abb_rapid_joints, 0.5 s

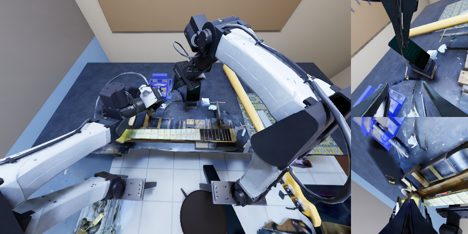R joints 26 112 116 -70 -25 81, 371 13 232, 12 54 -83, -73 -51 -44, 3. L joints -13 74 34 24 34 36, 347 72 201, 65 -73 -24, -74 -51 -44, 40. Camera 35 0 570, 49 3 -87, 3 -100 -2
T_ROB_R: MoveAbsJ [26.1,112.2,115.6,-70.5,-25.2,81.3], vmax, fine, tool0;
T_ROB_R: g_MoveTo 2.6;
T_ROB_L: MoveAbsJ [-13.2,74.5,33.8,24.0,34.0,36.4], vmax, fine, tool0;
T_ROB_L: g_MoveTo 40.0;

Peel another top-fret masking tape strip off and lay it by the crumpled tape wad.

T_ROB_R: MoveAbsJ [26.1,112.4,115.8,-70.8,-25.6,81.1], vmax, fine, tool0;
T_ROB_R: g_MoveTo 0.0;
T_ROB_L: MoveAbsJ [-13.2,74.5,33.8,24.5,34.4,36.4], vmax, fine, tool0;
T_ROB_L: g_MoveTo 40.1;
